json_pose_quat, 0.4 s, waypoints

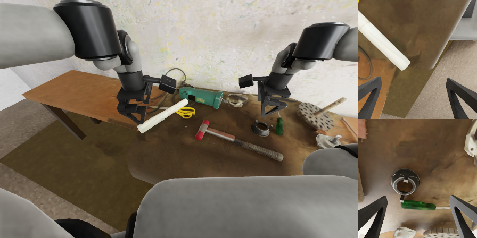R 419 -245 101, 1 -1 -100, 95 -31 2, 88. L 356 179 153, 3 0 -100, -100 1 -3, 89. Base. Camera 62 61 411, 70 2 -72, -1 -100 -3
{"right": {"position": [0.419, -0.245, 0.101], "rotation": [0.008, 0.809, 0.588, 0.002], "gripper": 0.088}, "left": {"position": [0.356, 0.179, 0.153], "rotation": [0.010, -0.703, 0.711, -0.011], "gripper": 0.089}, "base": [0.000, 0.000, 0.000]}

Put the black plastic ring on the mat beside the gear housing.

{"right": {"position": [0.400, -0.249, 0.099], "rotation": [0.002, 0.810, 0.587, 0.002]}, "left": {"position": [0.356, 0.180, 0.153]}}
